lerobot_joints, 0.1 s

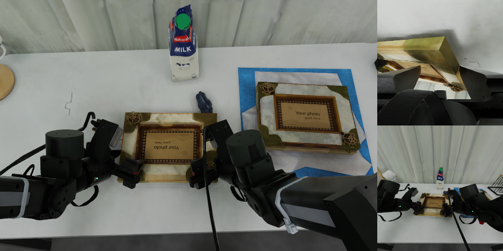R joints 26 123 50 25 -12 8, 389 -30 45, 50 47 -73, -46 86 24, 67. L joints -6 116 40 24 21 7, 383 149 52, 52 -46 -72, 41 87 -26, 66. Camera 152 -5 702, 44 3 -90, 3 -100 -2
{"right_j1.pos": 25.6, "right_j2.pos": 122.9, "right_j3.pos": 49.9, "right_j4.pos": 25.3, "right_j5.pos": -11.8, "right_j6.pos": 7.9, "right_grip.pos": 80, "left_j1.pos": -5.9, "left_j2.pos": 116.0, "left_j3.pos": 40.2, "left_j4.pos": 24.5, "left_j5.pos": 21.4, "left_j6.pos": 6.9, "left_grip.pos": 79}

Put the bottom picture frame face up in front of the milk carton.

{"right_j1.pos": 24.8, "right_j2.pos": 121.3, "right_j3.pos": 45.4, "right_j4.pos": 32.9, "right_j5.pos": -19.1, "right_j6.pos": 7.6, "right_grip.pos": 78, "left_j1.pos": -11.8, "left_j2.pos": 117.9, "left_j3.pos": 39.9, "left_j4.pos": 29.5, "left_j5.pos": 26.8, "left_j6.pos": 4.6, "left_grip.pos": 77}
